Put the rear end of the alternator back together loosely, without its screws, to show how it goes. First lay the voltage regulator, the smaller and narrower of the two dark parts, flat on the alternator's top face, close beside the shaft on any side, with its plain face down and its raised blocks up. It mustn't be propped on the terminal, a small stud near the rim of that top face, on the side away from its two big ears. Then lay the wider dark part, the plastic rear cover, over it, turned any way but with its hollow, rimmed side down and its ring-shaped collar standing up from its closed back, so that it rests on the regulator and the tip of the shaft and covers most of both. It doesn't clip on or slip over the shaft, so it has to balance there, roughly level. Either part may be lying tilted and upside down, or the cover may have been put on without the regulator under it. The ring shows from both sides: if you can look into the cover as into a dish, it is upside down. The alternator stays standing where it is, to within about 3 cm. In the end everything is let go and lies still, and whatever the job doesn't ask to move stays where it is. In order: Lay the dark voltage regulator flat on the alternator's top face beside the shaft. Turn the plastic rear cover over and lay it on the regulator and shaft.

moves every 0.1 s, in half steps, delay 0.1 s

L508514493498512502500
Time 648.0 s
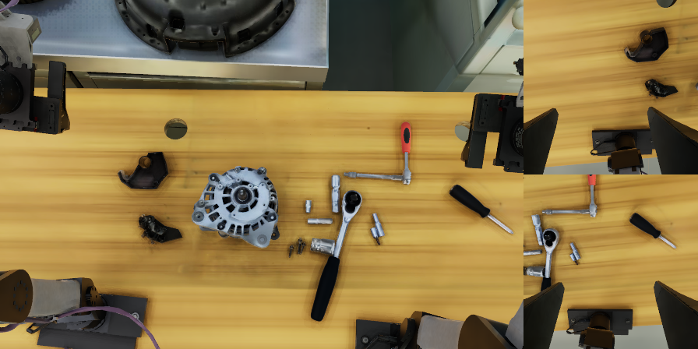C572 R587668313506588547600498490087 L414663324502591541599503488087

L515526487494526502500
L532550474492552505500
L546562467492574507500
L555572458492592505495
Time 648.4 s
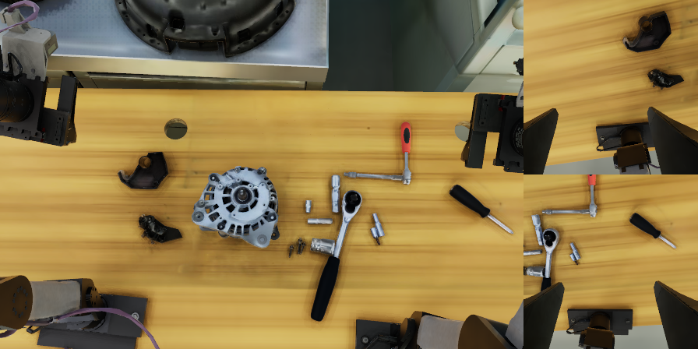C572 R587668313506588547600498490087 L417671319507594533596503471087

L557574458494598502495
L559576459498602500494
L561578459500604496500
L561578459501604492500
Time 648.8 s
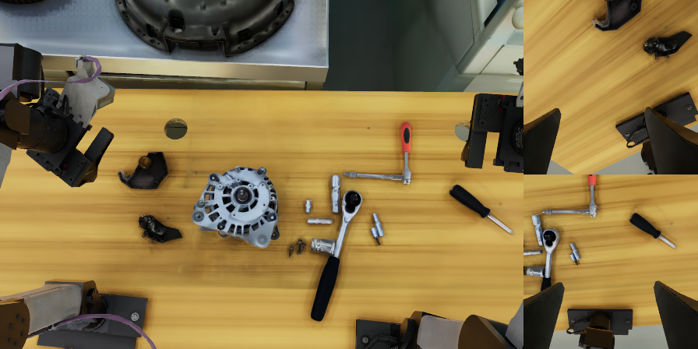C572 R587668313506588547600498490087 L423686311518597519571501430080

L563578459503604490500
L565580459505604486500
L565580457505604482500
L565582457506604477493
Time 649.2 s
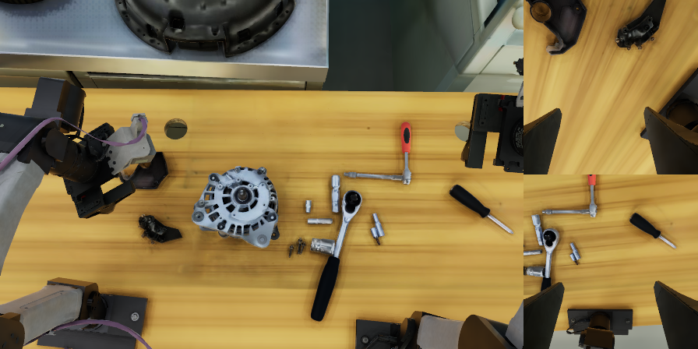C572 R587668313506588547600498490087 L429701303527596503528495404080

L567582457506602473494
L567578457508598469494
L565574459508592467500
L554556470506572469500
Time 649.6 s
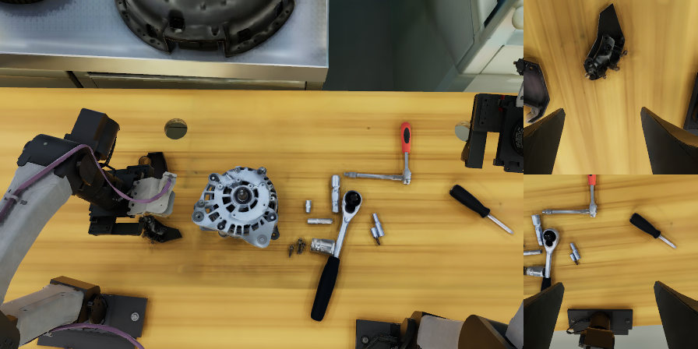C572 R587668313506588547600498490087 L436717296536592486475495403072

L544540477502554476500
L533518489502534480500
L526506494501520484500
L520500499501512488500
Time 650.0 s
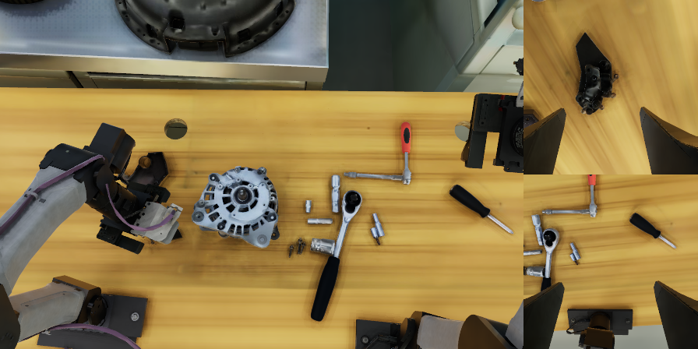C572 R587668313506588547600498490087 L439721295538590481459498409072

L516500497501508490500
L516500497499506492500
L516500497499504492500
L514500499499504492500
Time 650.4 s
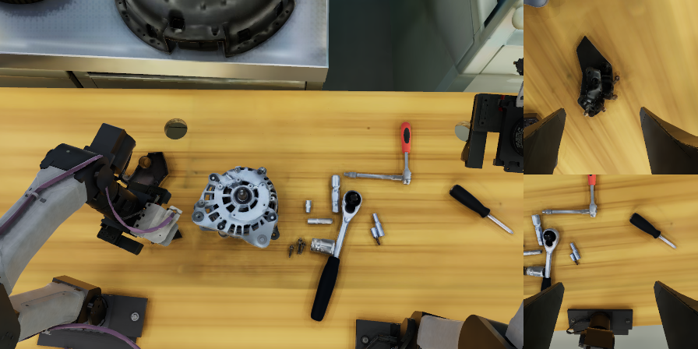C572 R587668313506588547600498490087 L439721295538590481458498409072

L514500499499504492500
L514500499499504492500
L514500499499504492500
L514500499499504492500
L514500499499504492500
L512500497499502492500
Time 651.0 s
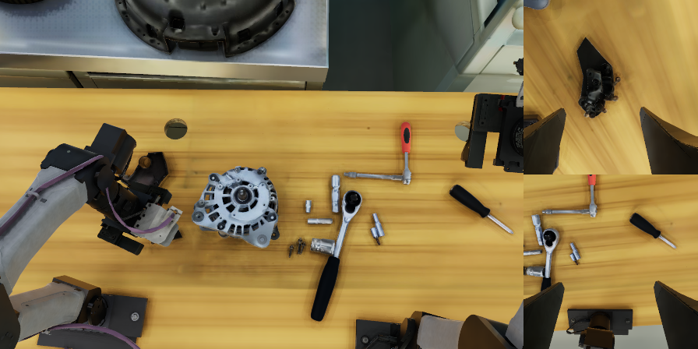C572 R587668313506588547600498490087 L440721295539590480457499410072

L508500497
L504500498
hold
hold
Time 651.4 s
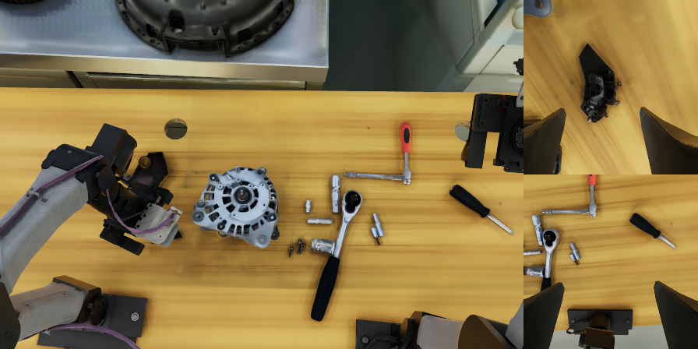C572 R587668313506588547600498490087 L441721295541589480456500410072

hold
hold
hold
L496518504508500497500
L494536506516500497500
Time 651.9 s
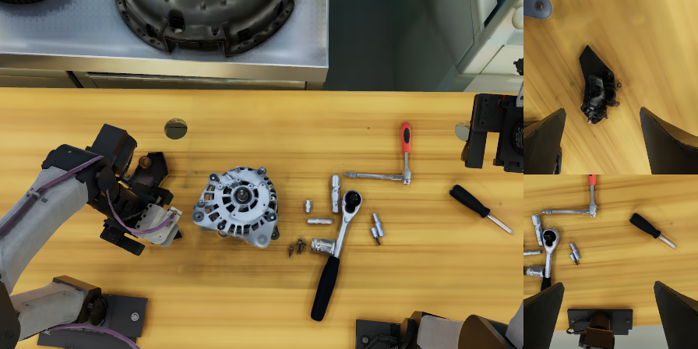C572 R587668313506588547600498490087 L441722295542589481456502410072

L492542503512500497500
L490540503508500499500
L490538503498500502500
L492538499490500505500
